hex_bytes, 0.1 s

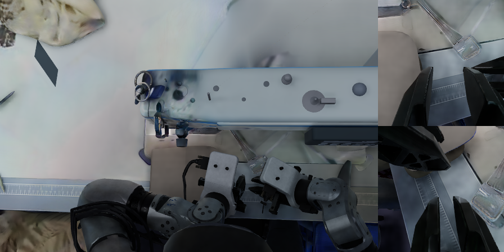R 49 821 5, -75 64 13, 39 29 87, 13. L 5 794 21, 30 83 48, 95 -20 -25, 30. Camera 861, -10 98 15, 99 10 0

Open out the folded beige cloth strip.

800800800800800800DAD7BD7FF81A7F07D37F7A0F
